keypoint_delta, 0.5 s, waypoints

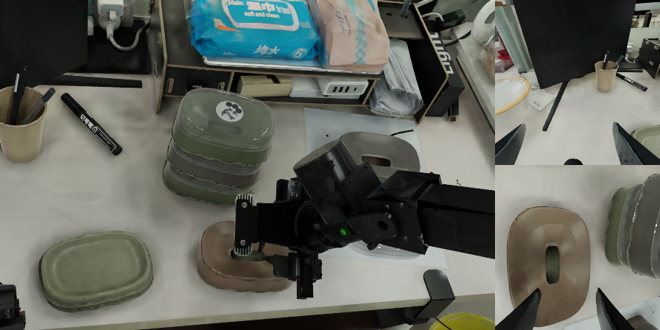R 186 706 460, -33 87 37, -6 -41 91, 52. L -195 629 319, -29 13 95, 96 4 29, 88. Camera 772, 17 76 62, 98 -21 0

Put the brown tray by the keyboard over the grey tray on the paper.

R492500500501497512504498502 L500500500
